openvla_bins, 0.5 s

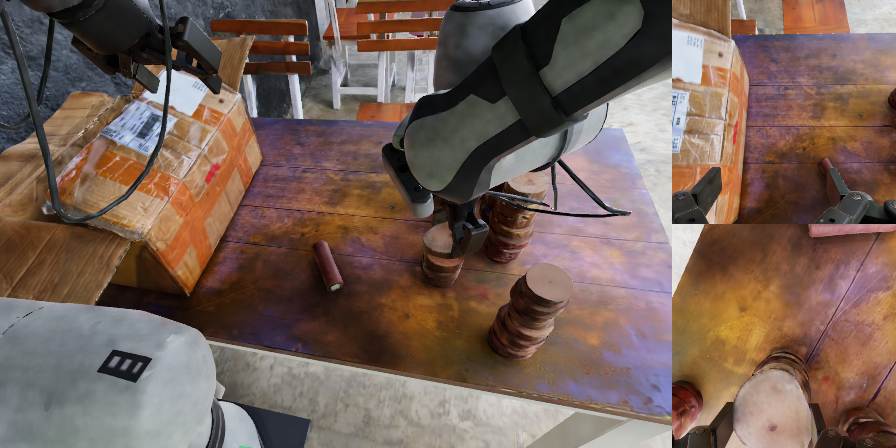R 183 22 612, 11 65 75, -27 -70 65, 63. L -192 -176 485, 22 22 95, 97 9 -24, 88. Camera 617, -11 -64 -76

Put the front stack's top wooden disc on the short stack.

129 132 133 128 128 128 66 128 128 128 128 128 128 255
